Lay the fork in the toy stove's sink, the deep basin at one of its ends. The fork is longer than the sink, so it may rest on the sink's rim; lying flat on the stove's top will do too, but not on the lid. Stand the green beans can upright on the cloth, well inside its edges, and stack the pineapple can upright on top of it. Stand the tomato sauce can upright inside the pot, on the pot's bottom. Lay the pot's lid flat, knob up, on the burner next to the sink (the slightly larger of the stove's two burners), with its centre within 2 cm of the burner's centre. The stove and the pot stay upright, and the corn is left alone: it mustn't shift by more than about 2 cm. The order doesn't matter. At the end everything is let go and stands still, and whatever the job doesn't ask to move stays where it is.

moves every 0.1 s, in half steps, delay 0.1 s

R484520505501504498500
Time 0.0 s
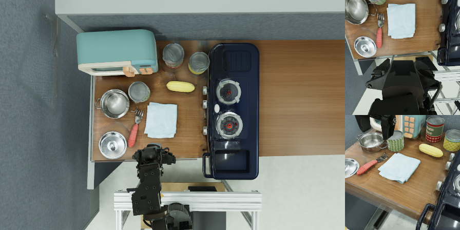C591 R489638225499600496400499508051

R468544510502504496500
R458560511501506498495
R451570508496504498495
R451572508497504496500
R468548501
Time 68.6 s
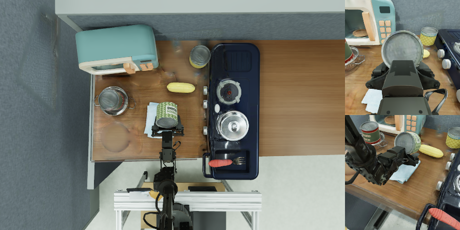C591 R495668247498538593400503496051

R486512458493494501500
R488508467495494502500
R492504477497496501500
R493504483495498502500
R491508484493498501500
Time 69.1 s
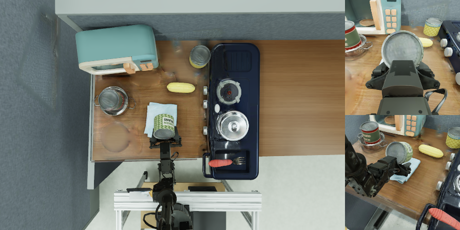C591 R493670240494542591400503492051

R492510485493498501500
R494512486493498501500
R495512484491498500500
R496512482491500500500
R497510485493500501500
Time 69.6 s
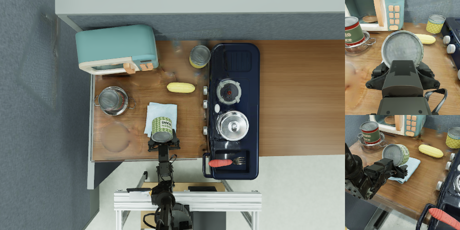C591 R492671237493545589400503491051

R496508491
R497504494
R497502496
R499502497
R498504495
R497504496
R499502497
hold
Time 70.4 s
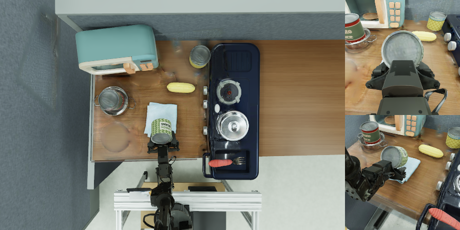C591 R491672236493546588400503491051

hold
hold
hold
R499508502485500499500
R501514503471500498500
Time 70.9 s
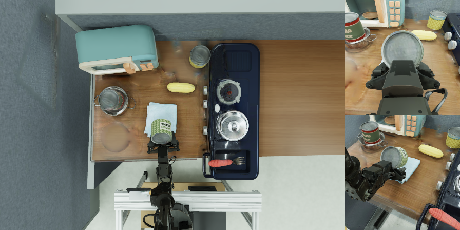C591 R491675234493553584400503491051

R500506509471500498500
R500498518474502498500
R498494517472500497500
R499494515471500496500
R500494516470500497500
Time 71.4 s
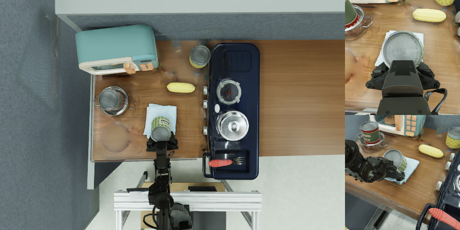C591 R490677235494575566400501490051

R500494516468500497500
R502494517466500496500
R500494516466500496500
R500492516483500498500
R502494513
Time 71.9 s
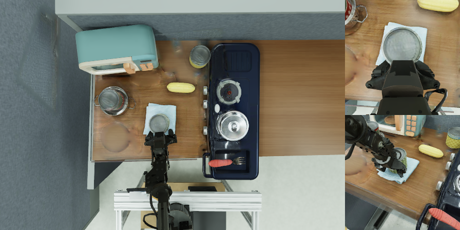C591 R490676237496591541401501489051

R503498506
R503498506
R503498506
R503498506
R503498506
hold
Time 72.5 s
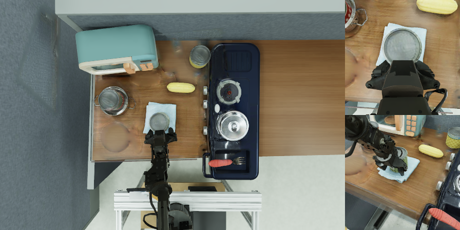C591 R490676238496591541401501490051

hold
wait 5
R501494485496500500500
R503486470492500498500
R505472462491500500500
R503458461493500501500
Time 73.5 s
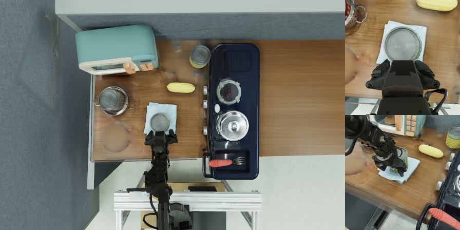C591 R490674234497593536401500490051

R508430489
R516408517
R525428552507508499500
R531460566509514500500
R535482566504514502500
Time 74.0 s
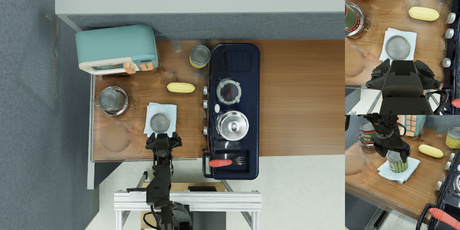C591 R495658239498593537400501493051

R524494540499510502500
R523500542500510500500
R528502553500512500500
R535502566500514500500
R525504543500510500500
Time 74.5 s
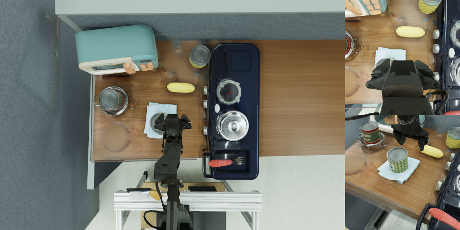C591 R501657251501593537400501500051

R523508542500510500500
R528510553500512500500
R535514566502514501500
R524512540500508500500
R523516537500508500500
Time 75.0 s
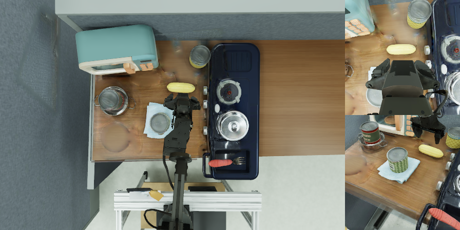C591 R508659264504593538400500509051

R527520551500508500500
R534526563500510500500
R524522540500508500500
R521522536
R521524541500504500500
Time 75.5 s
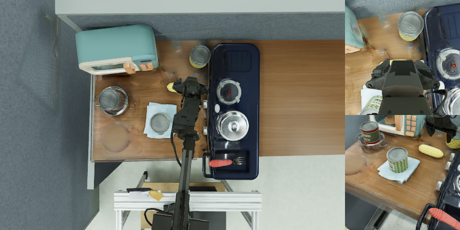C591 R513663276505592538401500514051

R523526542
R519524533500506500500
R513516523
R507516517
R506516514
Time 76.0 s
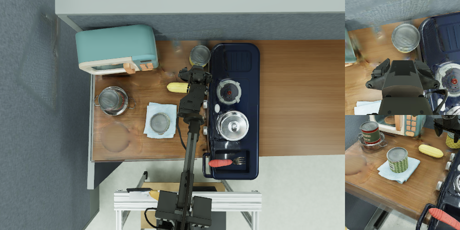C591 R518667284506592539401500516051

R504518509
R504516509
R504514509
R506512510
R506512510
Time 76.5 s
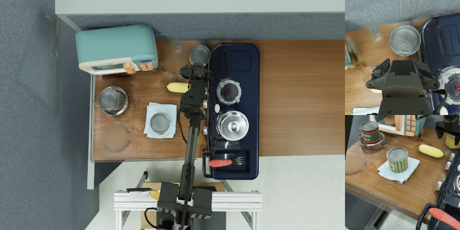C591 R518671286506593537401500517051

R504508509
R502504505
hold
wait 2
R503500515
R505500530
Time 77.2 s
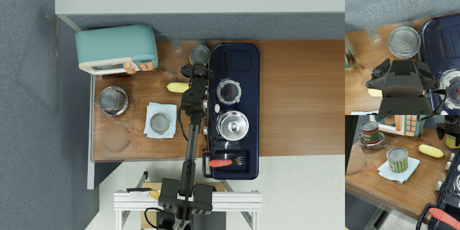C591 R519672288506592538401500517051

R496510529
R485522524
R481528519498496499500
R481532519
R478534516498494499500
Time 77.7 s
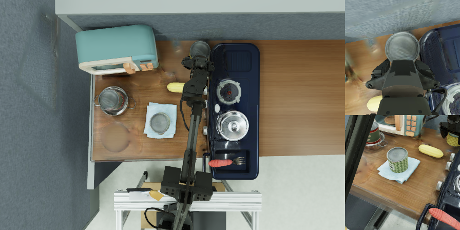C591 R520676294507592539402499518051

R474536511498494499500
R482526509
R488512510
R495502513
R494500515501496498500
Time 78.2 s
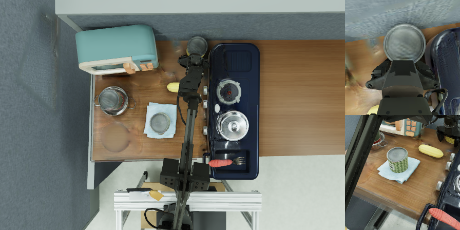C591 R517681297506592539401499516051

R493502517
R492502516
R492498516
R493496517
R493486517504498500500
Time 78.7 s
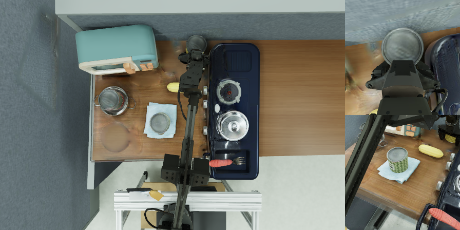C591 R517680298505593535401500516051

R493476517510498498500
R492460516513498498500
R492446516514498499500
R491434513517496498500
R492416514520498497500
R492406514520498497500
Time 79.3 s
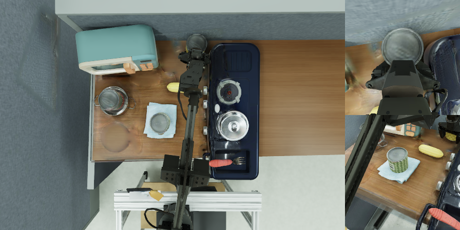C591 R517677298505593536401500515051

R491410513520498497500
R492438511517498498500
R491468509514498499500
R494496508517498498500
R493512510522498496500
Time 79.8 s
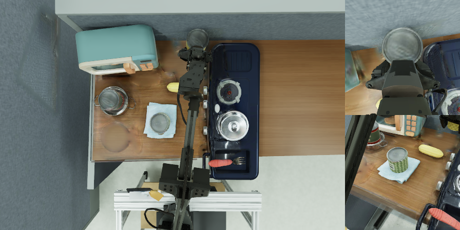C591 R517667298506590543401500516051

R494522508532498495500
R494524508541498495500
R491520509545498492500
R491516509542498493500
R491504509529498497500
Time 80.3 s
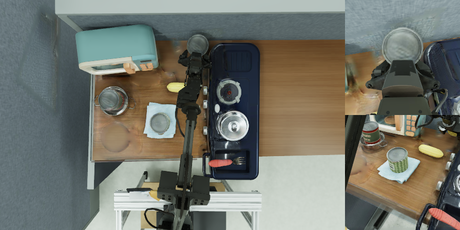C591 R518674298512573567401501516051

R489504508527498496500
R491502509530496495500
R489504508527496496500
R490500510532498495500
R489500512540498494500
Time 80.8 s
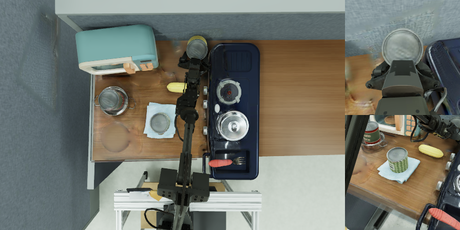C591 R518677300514556581401502516051

R489492512542498493500
R490486510541496495500
R488492505524496497500
R489504499
R490506497
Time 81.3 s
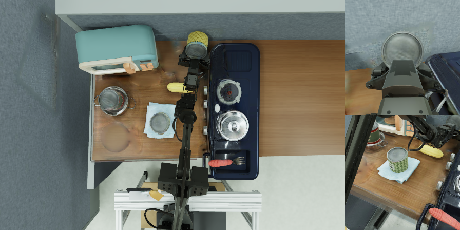C591 R519673303516531594401501517051

R490502497
R490500497
R490500497
R492500498
R496500500
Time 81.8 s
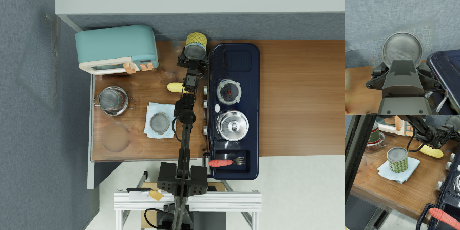C591 R517673302516531594401502516051

hold
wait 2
R500486482
R502472467502502501500
R493464449
R488456442503500499500
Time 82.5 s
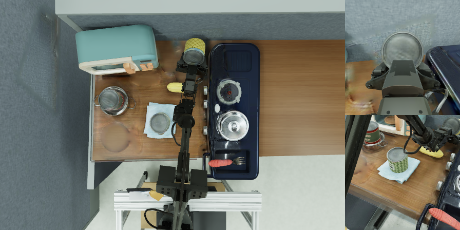C591 R517672296515532594401502516051

R485466442
R481472442500496500500
R476474438500496500500
R477474433500496500500
R481480458
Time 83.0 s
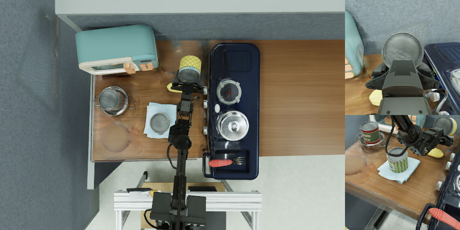C591 R512667282513533593401502513051

R483480459500496500500
R479478446499496502500
R474476434499494502500
R480480460
R481482458500494500500
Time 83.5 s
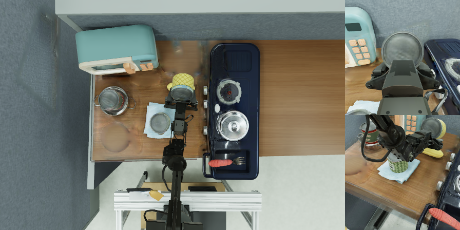C591 R506663268509534593400502509051

R477482445500494500500
R474478434498492499500
R481482458
R483482459500494500500
R479482446500490500500
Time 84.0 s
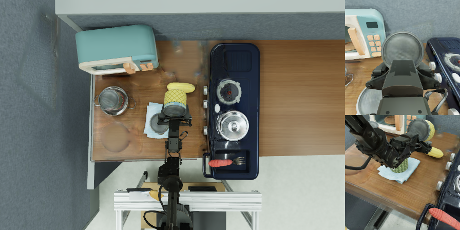C591 R501659256504535593400502504051

R473480431497486501500
R482484457498492499500
R486492463496494498500
R484500458491492500500
R484500453491492500500
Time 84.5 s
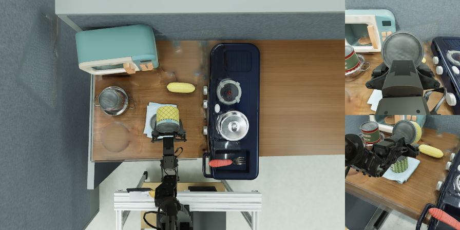C591 R496657244496538593400502495051

R486496463496494500500
R490498476
R494504481494498499500
R495510484489500499500
R495510484491500500500
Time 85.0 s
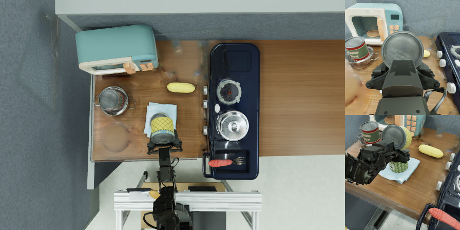C591 R493657238492542590401502490051

R496508486494500499500
R499510486492502498500
R498510487492502498500
R496508486494500499500
R498506492
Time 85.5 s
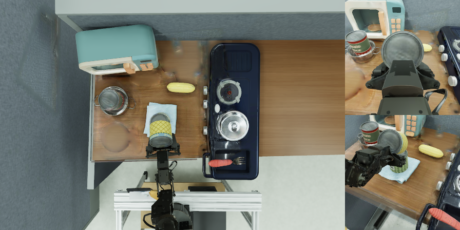C591 R491659235491546588401502489051

R502502496
R504502497
R504502497
hold
hold
hold
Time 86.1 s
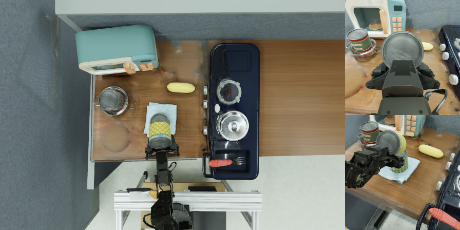C591 R491659234491547588401502489051

hold
R501508503485502499500
R502516505471502498500
R500504509483502498500
R500496513486500497500
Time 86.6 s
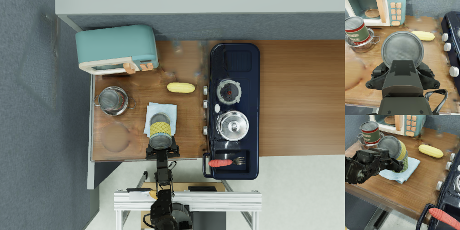C591 R491663233493560580401502490051

R497502510474500498500
R499498515471500498500
R499494515471500498500
R500492516468502497500
R500494516465502497500
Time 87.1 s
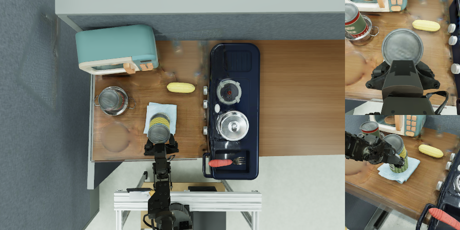C591 R490664234493578562401501489051

R500496516466500496500
R501500514464502495500
R502500513479502498500
R502500510
R502500505
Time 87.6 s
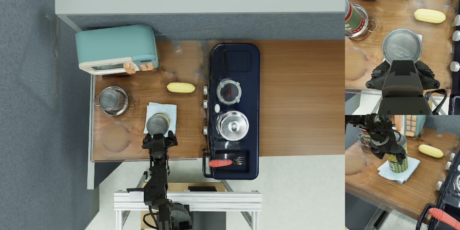C591 R490663236495591541401500489051

R502500505
R504500505
R504500505
R503498504
hold
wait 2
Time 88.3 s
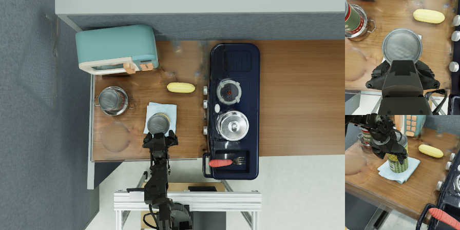C591 R490663236496591541401500489051

hold
R501494489498500499500
R501488476494500499500
R502482467493500501500
R503478465494500499500
R503468465
R503458465497500501500
